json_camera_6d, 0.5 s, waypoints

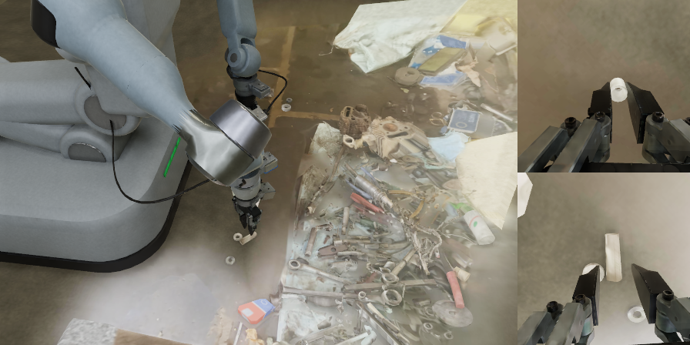R -30 160 1195, 2 71 70, 60 55 -57, 30. L -38 -120 1448, 1 71 70, -70 51 -50, 15. Camera 1000, -1 -71 -70
{"right": {"position": [-0.030, 0.160, 1.195], "rotation": [0.797, -0.434, 0.419, 0.603, 0.554, -0.573], "gripper": 0.030}, "left": {"position": [-0.038, -0.120, 1.448], "rotation": [0.710, 0.488, -0.508, -0.704, 0.507, -0.497], "gripper": 0.015}}

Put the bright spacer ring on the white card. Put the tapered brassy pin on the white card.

{"right": {"position": [-0.029, 0.160, 1.195], "rotation": [0.795, -0.436, 0.422, 0.606, 0.553, -0.572], "gripper": 0.029}, "left": {"position": [-0.063, -0.058, 1.403], "rotation": [0.703, 0.494, -0.511, -0.711, 0.502, -0.492], "gripper": 0.000}}
